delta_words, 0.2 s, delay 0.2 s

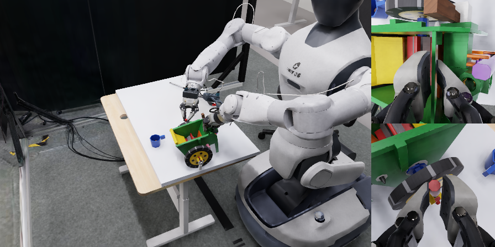R 4 849 1073, -22 56 -80, -97 -1 25, 11. L 86 824 995, -47 77 44, 88 36 32, 5. Camera 971, 0 63 78, 100 0 0

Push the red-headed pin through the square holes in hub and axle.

R left 2 up 4 near 2 tipnear 1 close 11 L right 0 tipaway 0 close 5
